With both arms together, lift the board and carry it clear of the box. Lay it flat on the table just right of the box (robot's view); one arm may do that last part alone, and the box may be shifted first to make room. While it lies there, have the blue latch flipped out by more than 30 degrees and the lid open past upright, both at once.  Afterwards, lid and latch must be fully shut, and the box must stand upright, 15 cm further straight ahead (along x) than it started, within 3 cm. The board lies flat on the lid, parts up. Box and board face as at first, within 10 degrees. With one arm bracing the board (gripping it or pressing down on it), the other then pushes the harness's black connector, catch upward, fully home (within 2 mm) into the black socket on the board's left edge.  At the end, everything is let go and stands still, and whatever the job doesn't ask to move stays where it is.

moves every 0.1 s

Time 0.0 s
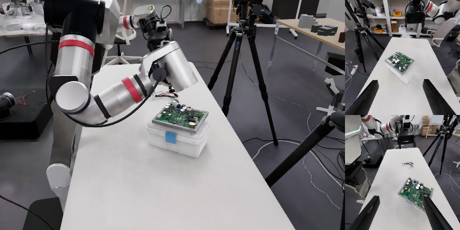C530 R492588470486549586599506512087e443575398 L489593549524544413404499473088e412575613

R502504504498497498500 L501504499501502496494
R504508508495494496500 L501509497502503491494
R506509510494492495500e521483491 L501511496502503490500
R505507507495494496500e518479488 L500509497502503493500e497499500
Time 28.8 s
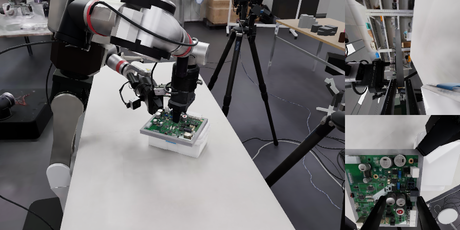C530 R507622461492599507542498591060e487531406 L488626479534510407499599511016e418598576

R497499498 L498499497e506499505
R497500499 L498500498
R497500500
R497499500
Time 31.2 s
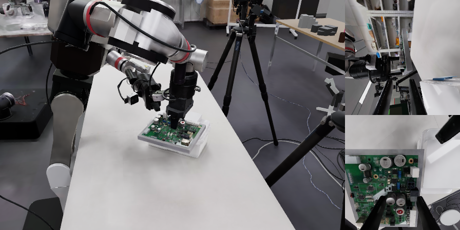C530 R505628458491599506543499590060e486533405 L485624486534510406499599510030e416596583

R498512497500500501490 L497498508
R499513497 L498498507
R498515496 L499498506
R498515496499499501490 L498498506
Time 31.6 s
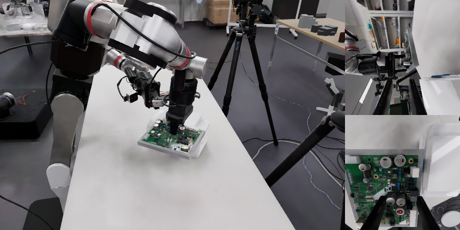C530 R504632457491599506543499590060e487535405 L484624488534510406499599510030e414595585

R498514496 L498497507
R498514496 L498498507
R498515496 L498498506
R498511497 L499498505
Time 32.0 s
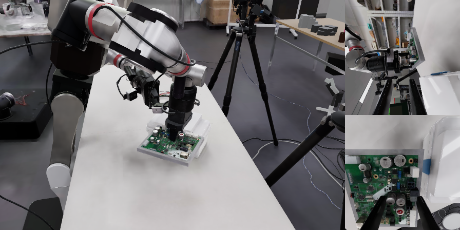C530 R504639455490599505542500591060e487538406 L483623491534510406499599510030e413594587

R499511498 L502499505501498502500
R499513498 L505500506502497505500
R498515498 L505501506502497505500
R498515497499500501490 L506500506502497504500
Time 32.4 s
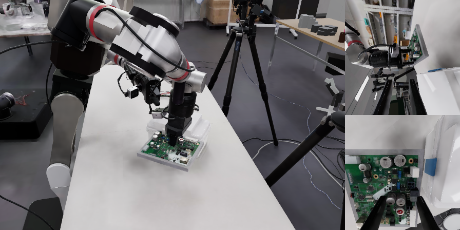C530 R504644455489599505543500591060e487541407 L485623493537514408492599512030e415593591

R498513498 L509502505502496506500
R499511499e498511501 L513503503502495507500
R499510500e498511501 L514503502503495508500
R500508501 L511503502502496506500
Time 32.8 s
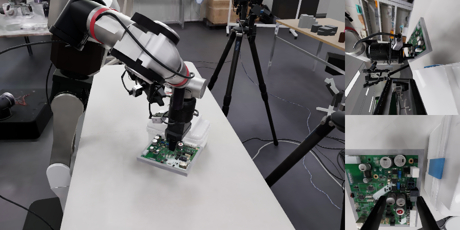C530 R503648454489599504543501590060e487545408 L490624495542521412480597514030e423589596

R500508501 L510502502502497505493e527489514
R500510500 L512504502503495508493
R499511499 L514503503503495507495
R499509500 L510503502503497505500e547475509
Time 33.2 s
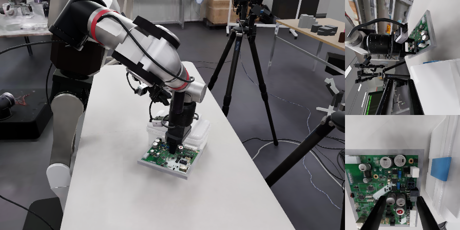C530 R503652454489599504543501590060e487548409 L495626496546529416469594515024e440582602

R499508500 L510504502503497507495e540477503
R500509500 L513503502503496507495
R499511500 L513503502502495507500
R499509500 L511503502502496506500
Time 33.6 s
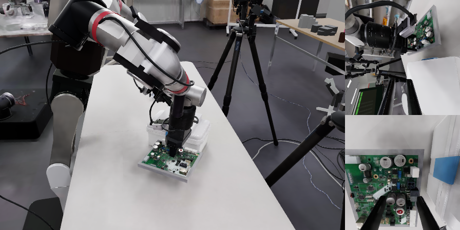C530 R503656454489599504543501590060e488550410 L500627497547536420458589516020e453574601

R499509500 L512503503503496506495
R500510499 L513504503503496507495
R499510500 L514503503503495508500
R499508499 L512503503502495506500
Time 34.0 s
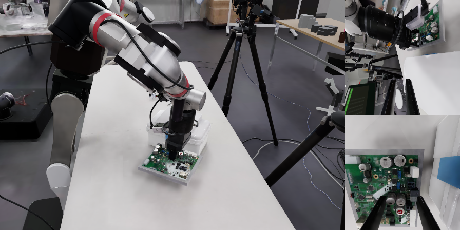C530 R503659454489599504543501590060e488553411 L505629498548545425448584516016e461568600

R499509500 L511503502502496506500
R499510500 L512505503502495508500
R499510500 L516503502502495508500
R499509499 L512503501502496506500
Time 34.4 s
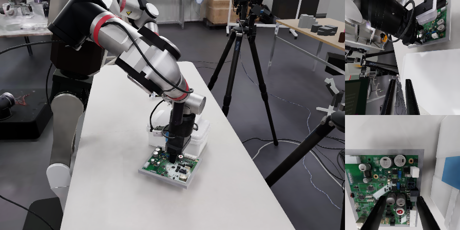C530 R503663454489599504543501590060e488555413 L510631499548552429438577514016e467563597

R499509499 L512503502502496506493
R499509500 L511504502502496507493
R499508500 L512502502503496506500
R499507500 L510502501502496506500
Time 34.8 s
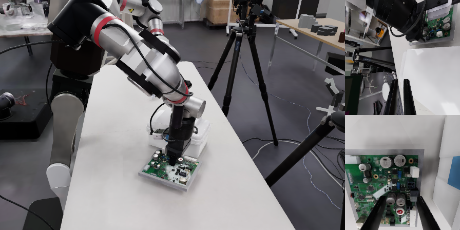C530 R503666454489599504543501590060e487557414 L515632500547559434430570512008e472559593

R500506500 L509502501501497504500
R500506500 L507503502501497504500
R499506500 L507503501502497505500
R498506500 L507501501502498504500
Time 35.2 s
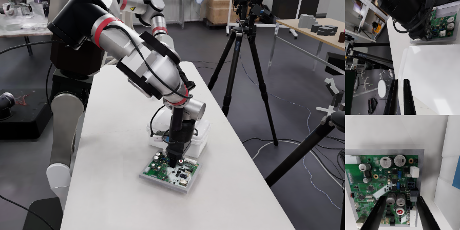C530 R504669454489599504543501591060e487559415 L518633501546563437425565511008e475555591

R498505500 L507501501501498503500
R499505500 L505502501501498503500
R499505500 L505502500501498503500
R499504500 L505501500501498503500
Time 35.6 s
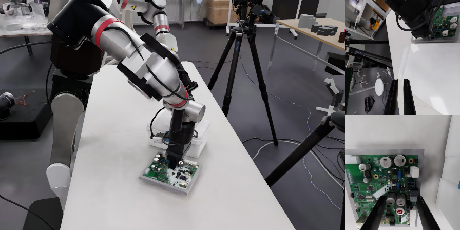C530 R504670454489599504542501591060e487560416 L520634501545566440422561509008e478553588

R499503500 L504501500
R499503500 Le499503501
R499504500e496505499
R498504500e496506499
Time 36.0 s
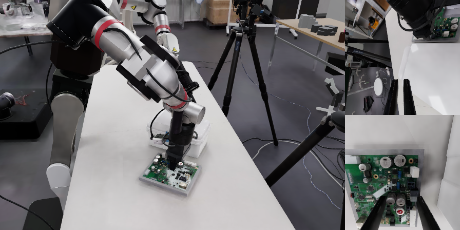C530 R503672454489599504542501591060e487561416 L521634501544567440421561509008e478553588

R499503500
R500502500
R500503500
R500502501
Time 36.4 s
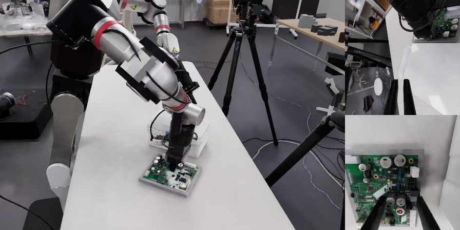C530 R503673454489599504542501591060e486562416 L521634501544567440421561509008e478553588

R499502501
R500502501
R500503500
R500503500
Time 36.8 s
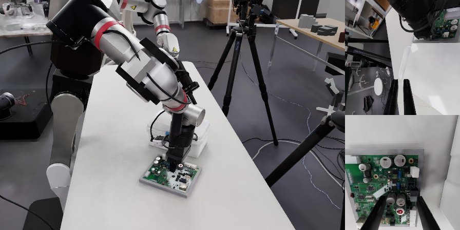C530 R504674454489599504542501591060e486563417 L521634501544567440421561509008e478553588

R499503501 Le497504503
R499503501 Le497505503
R499503501
R498502500
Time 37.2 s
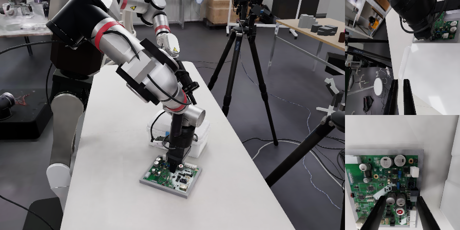C530 R504674454489599504542501591060e486564417 L521634501544567440421560509008e477554589

R498501500
R498501500
R498501500
R498501500
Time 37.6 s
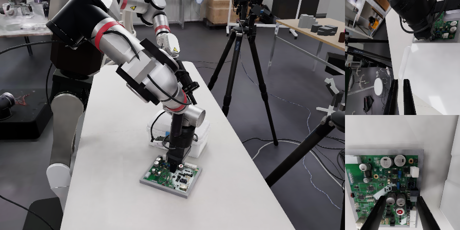C530 R504674454489599504542501591060e486564417 L521634501544567440421561509008e477554589

R498501500
R498501500
R498501500
R498501500
R498501500
R498501500
R498501500
R498501500
R498501500500500500509
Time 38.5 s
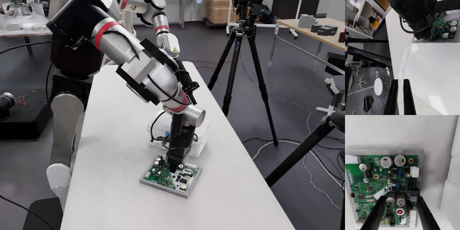C530 R504674454489599504543501591060e486564417 L521634501544567440421561509008e477554589

R498501500
R498501500
R498501499
R498501499
R498501500500500501518
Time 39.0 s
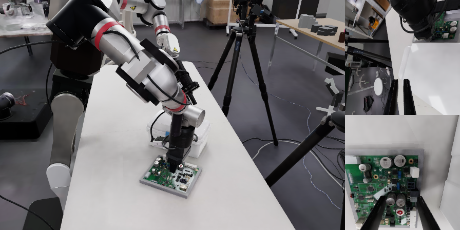C530 R504675454490599505543500590061e486564417 L521634501544567440421561509008e477554589

R499500499500500501518
R501499500500500500511
R502499500
R502499500
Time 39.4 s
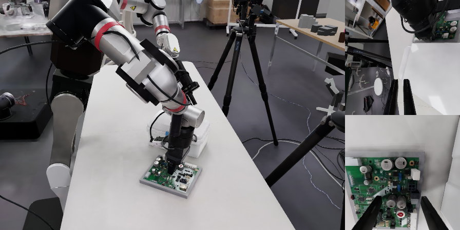C530 R503675454489599505542501591078e486564417 L521634501544567440421561509008e477554589

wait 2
R501494500
R501488500
R501485501
R501485501
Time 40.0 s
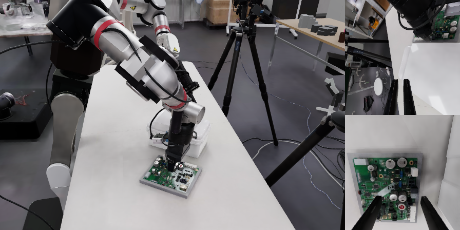C530 R503670454488599504543501590078e486561415 L521634501544567440421561509008e477554589

R501485501
R500485501501503500500
R499486502502506500500
R499487502502506500500
